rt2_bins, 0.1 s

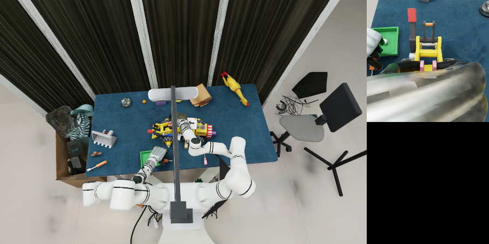R 446 57 156, -1 72 -70, 100 1 0, 24, tips -6 91 121, -20 114 148, -18 82 83, -33 77 73, -53 77 67. L 264 101 25, -12 -37 -92, 95 -30 0, 28, tips -5 92 137, 14 117 159, 19 77 104, 39 77 99, 54 76 80. Camera -154 7 1356, 45 -3 -89, -6 -100 0

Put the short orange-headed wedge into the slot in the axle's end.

0 128 128 128 128 128 128 255 128 128 128 128 128 128 128 128 128 128 128 128 128 128 128 128 127 127 128 128 128 166 128 128 128 128 128 128 128 128 128 128 128 128 128 128 128
